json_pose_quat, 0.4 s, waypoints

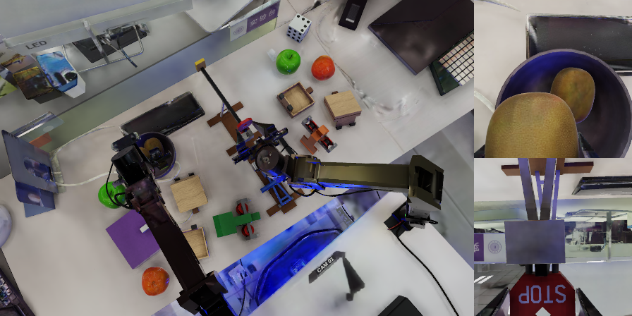R 492 -63 152, 91 -12 -40, 14 99 2, 45. L 610 220 113, 55 -11 -83, -18 -98 1, 56. Camera 277 158 1062, 17 -16 -97, -63 -77 1
{"right": {"position": [0.492, -0.063, 0.152], "rotation": [0.548, 0.062, 0.834, -0.030], "gripper": 0.045}, "left": {"position": [0.610, 0.220, 0.113], "rotation": [0.030, 0.952, -0.084, 0.291], "gripper": 0.056}}

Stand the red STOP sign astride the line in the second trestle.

{"right": {"position": [0.493, -0.062, 0.150], "rotation": [0.543, 0.059, 0.837, -0.028], "gripper": 0.000}, "left": {"position": [0.611, 0.219, 0.104], "rotation": [0.028, 0.952, -0.085, 0.293], "gripper": 0.015}}
